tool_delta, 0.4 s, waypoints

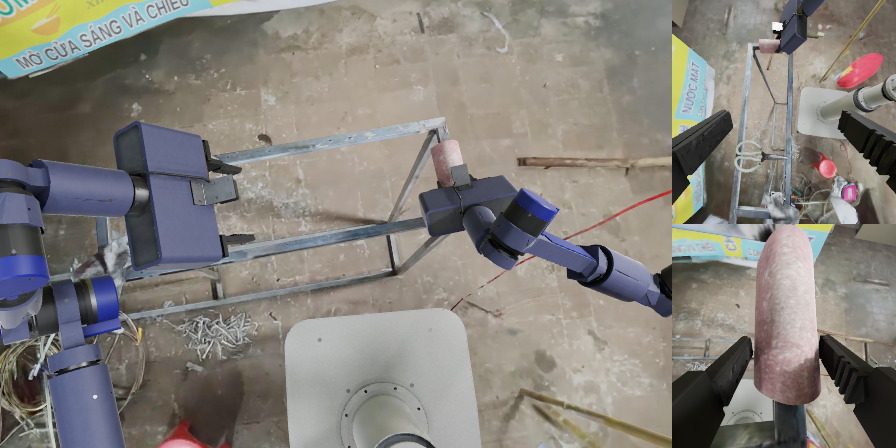R 215 945 251, 0 83 56, 97 -13 19, 48. L -124 651 146, 53 84 12, 21 1 -98, 81. Camera 1952, 0 98 18, 100 0 0

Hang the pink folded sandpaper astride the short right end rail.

R497499505500500500495 L500500500500500500501
